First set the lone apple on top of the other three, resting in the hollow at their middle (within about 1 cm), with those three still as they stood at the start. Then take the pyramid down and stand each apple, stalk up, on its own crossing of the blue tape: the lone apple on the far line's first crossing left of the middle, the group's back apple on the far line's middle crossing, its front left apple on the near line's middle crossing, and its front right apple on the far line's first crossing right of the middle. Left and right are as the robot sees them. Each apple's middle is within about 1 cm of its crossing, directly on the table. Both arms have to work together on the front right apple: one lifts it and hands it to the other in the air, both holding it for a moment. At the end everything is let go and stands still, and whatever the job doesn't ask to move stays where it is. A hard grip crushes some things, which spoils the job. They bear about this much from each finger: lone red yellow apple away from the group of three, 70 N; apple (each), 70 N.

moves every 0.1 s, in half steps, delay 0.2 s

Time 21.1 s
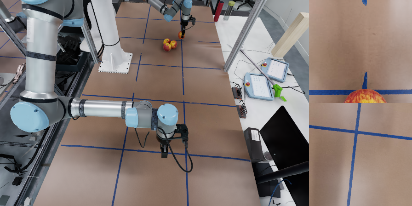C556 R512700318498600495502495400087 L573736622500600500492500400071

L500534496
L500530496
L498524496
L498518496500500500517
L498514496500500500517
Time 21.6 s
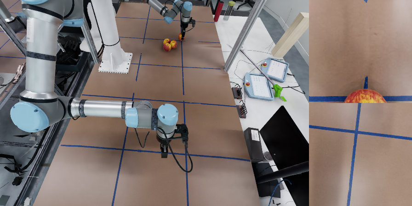C556 R512700318498600495502495400087 L574741622500600500492500400071

L498510496500500500517
L500506496500502500517
L500504496500502500514
L500504498
L498490498
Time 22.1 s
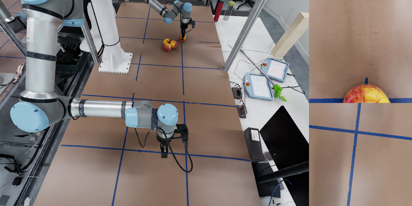C556 R512700318498600495502495400087 L574743621500600500492500400087

L498478498
L498466498
L500456500
L500456504
L501454506
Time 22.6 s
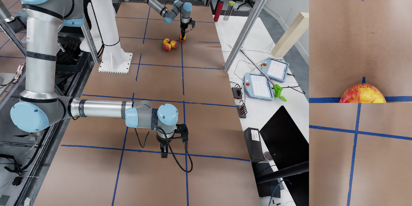C556 R512700318498600495502495400087 L574740620500600500491500400087

L501452506
L501450506
L501450506
L500454504
L500466504
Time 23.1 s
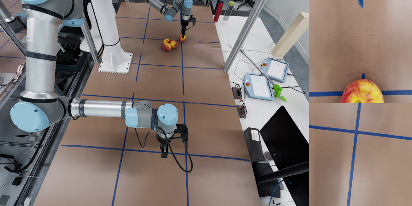C556 R512700318498600495502495400087 L574734621500600500491500400087

L499476504
L499486504
L499492506
L501496506
L501496506
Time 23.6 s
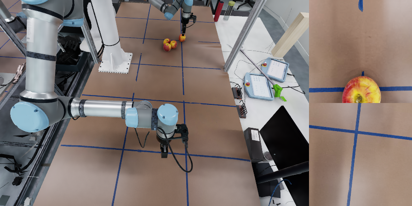C556 R512700318498600495502495400087 L574730620500600500491500400087

L500498504
hold
hold
hold
hold
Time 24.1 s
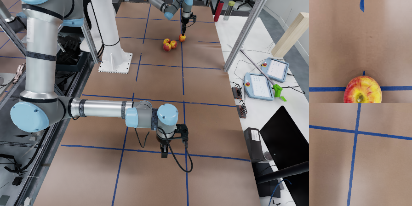C556 R512700318498600495502495400087 L574729621500600500492500400087

hold
L473502459
L410502374
L339498296
L352496313
L351490323
L397492382
L432494424
L462496456
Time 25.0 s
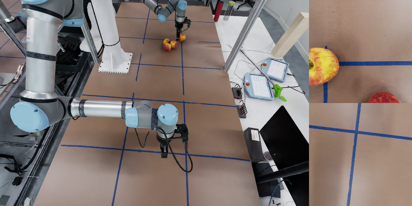C556 R512700318498600495502495400087 L556729599500600500492500400087

L481498476
L490498487
L495498493
hold
hold
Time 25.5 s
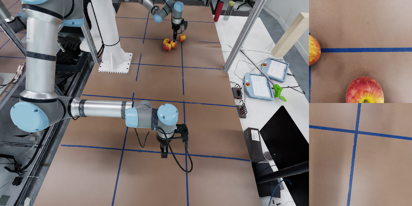C556 R512700318498600495502495400087 L549728591500600500491500400087

hold
L502502504
L502502504
L502502504
L502502504
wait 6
L500512498
L500522498
L500534498
L498544498
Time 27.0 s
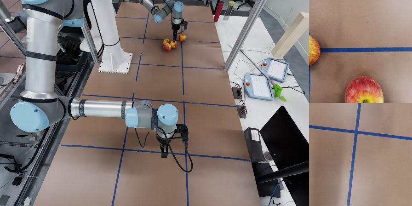C556 R512700318498600495502495400087 L550729592500600500491500400087

L498548496
L498550498
L498550498
L498548496
L498546496
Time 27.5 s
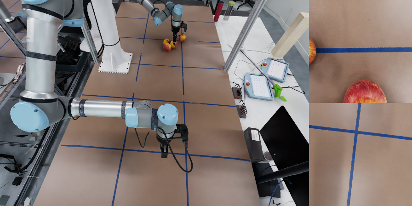C556 R512700318498600495502495400087 L550736592500600500492500400087

L498542496
L499536494
L499528494
L499520494500500500460
L499512494500500500460
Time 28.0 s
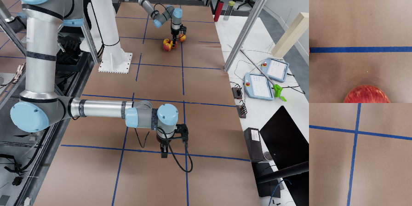C556 R512700318498600495502495400087 L550742592500600500492500400087

L499506494500500500460
L497502494
L498502498500500500460
L498502498500500500460
L498502498500500500460
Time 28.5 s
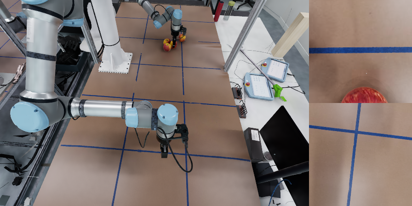C556 R512700318498600495502495400087 L550743592500600500492500400071

L498502498500500500460
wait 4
L498490498
L498478498
L498466498
L498456498
L500450500
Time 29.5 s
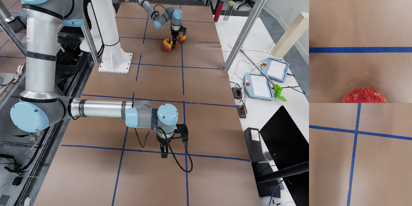C556 R512700318498600495502495400087 L549742591500600500492500400071

L500460500
L500460500
L500458498
L500454498
L502450498
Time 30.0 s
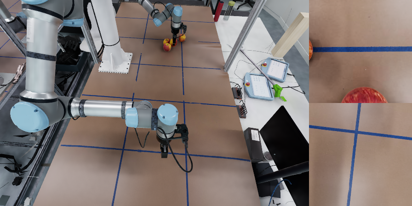C556 R512700318498600495502495400087 L549736592500600500492500400071

L502448498
L502460500
L500472498
L500482498
L500488498
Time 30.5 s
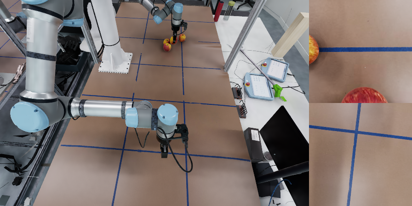C556 R512700318498600495502495400087 L549730592500600500492500400071

L500492498
L502494498
hold
hold
hold
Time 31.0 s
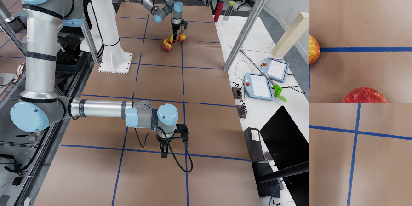C556 R512700318498600495502495400087 L549729591500600500492500400071

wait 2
L506504485
L523514445
L544528386
L564538317
L572538253
L559528291
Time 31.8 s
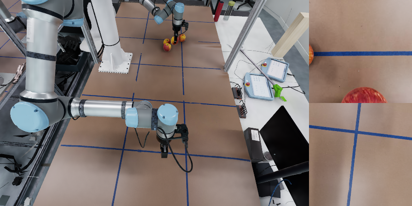C556 R512700318498600495502495400087 L553730583500600500492500400071

L553516262
L543500245
L529496295
L522484286
L512478305
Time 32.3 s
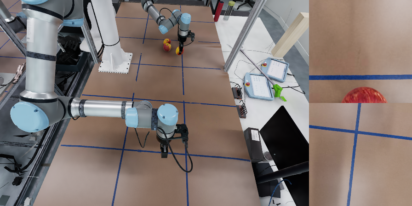C556 R512700318498600495502495400087 L562733547500600500492500400071

L506478336
L499482383
L497490428
L495496462
L496500482
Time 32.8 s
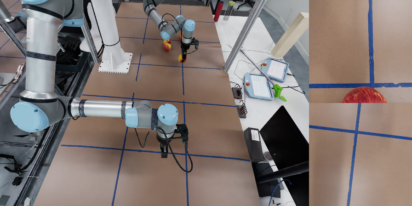C556 R512700318498600495502495400087 L564730523500600500492500400071

L497502490
L497502494
L498502496
hold
hold
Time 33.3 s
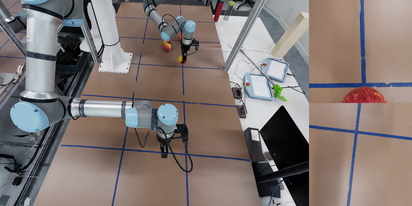C556 R512700318498600495502495400087 L564730521500600500492500400071

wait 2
L504512501
L508522501
L512534500
L514540498
L516544496
L516544496
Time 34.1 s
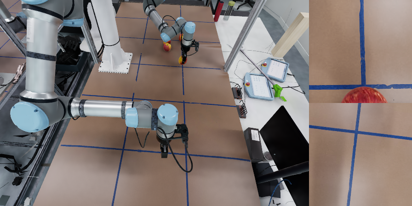C556 R512700318498600495502495400087 L565732521500600500492500400071

L512540497
L508536499
L504532500
L502532500
L502528500
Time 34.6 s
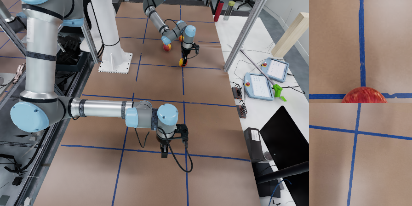C556 R512700318498600495502495400087 L566739521500600500492500400071

L502524500
L500518500500500500516
L500512500500500500516
L500508500500500500516
L500504500500500500516
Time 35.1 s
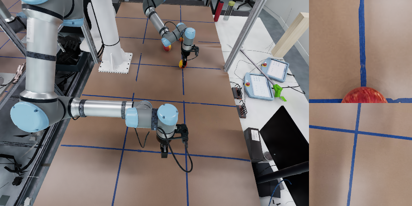C556 R512700318498600495502495400087 L567742521500600500492500400071

L500502500500500500514
hold
L500488500
L500476500
L500464500
L502456502
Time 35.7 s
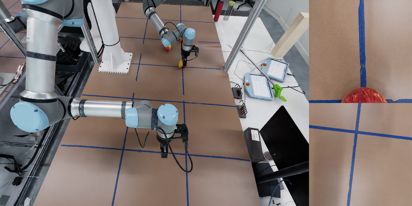C556 R512700318498600495502495400087 L566742520500600500492500400087

L505454507
L505460507
L503458508
L503458508
L503456508
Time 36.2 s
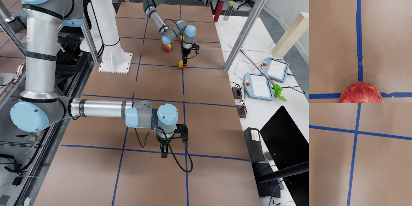C556 R512700318498600495502495400087 L566737520500600500491500400087

L503454508
L503452508
L503458508
L503470508
L503482508
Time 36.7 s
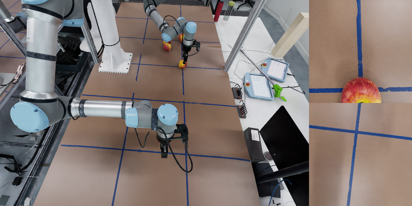C556 R512700318498600495502495400087 L566729520500600500491500400087

L503490508
L503496508
L503498508
L503500506
L502502504
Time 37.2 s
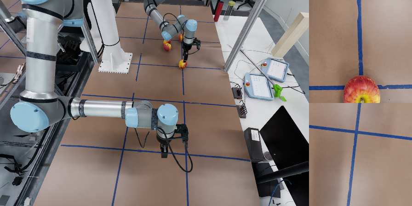C556 R512700318498600495502495400087 L566727520500600500492500400087

hold
hold
hold
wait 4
L499502504498498500500
L497508525496490502500
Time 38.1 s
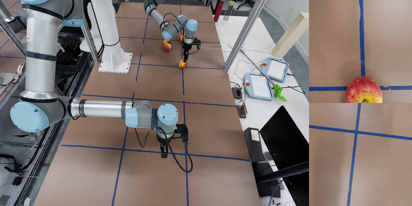C556 R512700318498600495502495400087 L567727521500600500492500400087

L495520557493476505500
L490530598487462510500
L485536637484446514500
L472538675480434519500
L457532705479424525500
L438520727479418529500
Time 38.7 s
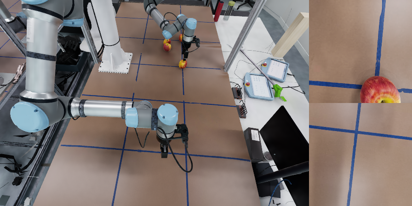C556 R512700318498600495502495400087 L565731533496600494510495401087

L419502742480414533500
L431494688485434526500
L419478688486434530500
L406464685486436532500
L393452689488434534500
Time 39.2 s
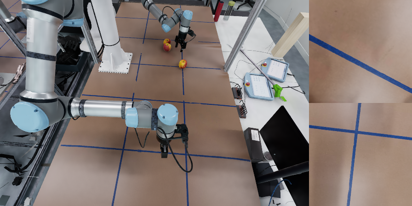C556 R512700318498600495502495400087 L556733565487597481549489413087

L382442686488434536500
L384436668490440533500
L396440638494450529500
L420450601495464523500
L446466565498476514500
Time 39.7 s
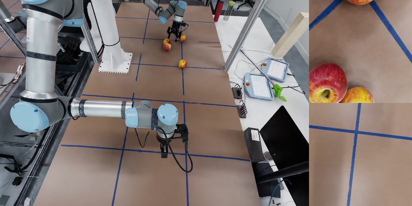C556 R512700318498600495502495400087 L540726592478593469576496435087

L468478536499486508500
L482488518499492504500
L491492509
L497496504
L498496502
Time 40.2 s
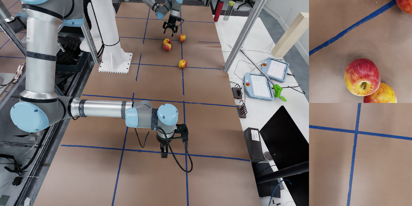C556 R512700318498600495502495400087 L534722600476591466582500443087

hold
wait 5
L500514500
L500526500
L502536500
L500546498
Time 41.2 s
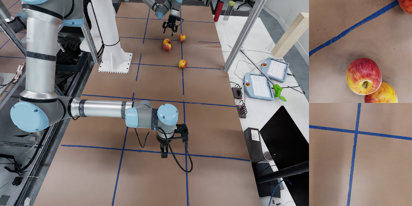C556 R512700318498600495502495400087 L534722601476591465582500443087

L500548496
L500550498
L500550498
L500550498
L500550498
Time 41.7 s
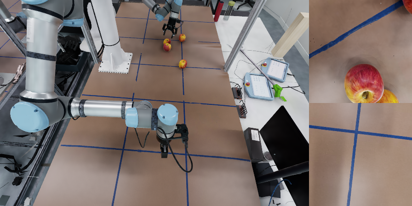C556 R512700318498600495502495400087 L534729601476591465582500443087

L500552498
L500552498
L500552498
L500548498
L500544496
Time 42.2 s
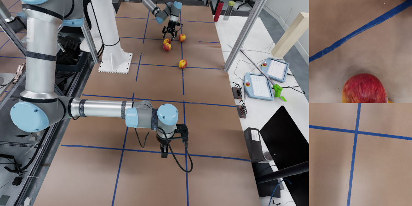C556 R512700318498600495502495400087 L534736601476591465582500443087

L500538496
L498530496
L498522498500502500460
L498514498500502500460
L498508498500500500460
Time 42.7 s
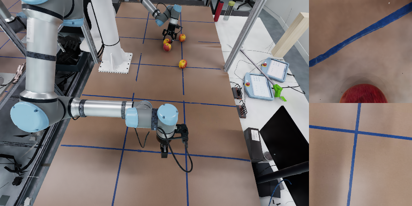C556 R512700318498600495502495400087 L534742600476591465582500443087

L500506498
L500504498500500500460
L500504498500500500460
L500504498500500500460
hold
